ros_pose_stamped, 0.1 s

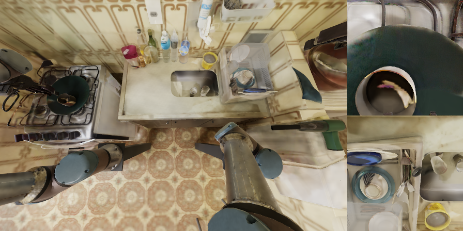R 369 -446 626, 46 -1 -89, 0 100 -1, 87. L 382 734 305, 0 0 -100, -1 100 0, 39. Camera 101 -1 857, 24 -1 -97, -1 -100 1
right_pose: {position: {x: 0.3689, y: -0.4462, z: 0.6260}, orientation: {x: -0.002, y: 0.971, z: -0.003, w: 0.239}}
right_gripper: {position: 0.0875}
left_pose: {position: {x: 0.3825, y: 0.7343, z: 0.3055}, orientation: {x: -0.004, y: 1.000, z: 0.002, w: 0.001}}
left_gripper: {position: 0.0394}

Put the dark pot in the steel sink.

right_gripper: {position: 0.0876}
left_pose: {position: {x: 0.3804, y: 0.7404, z: 0.3051}, orientation: {x: -0.005, y: 1.000, z: 0.003, w: 0.001}}
left_gripper: {position: 0.0397}
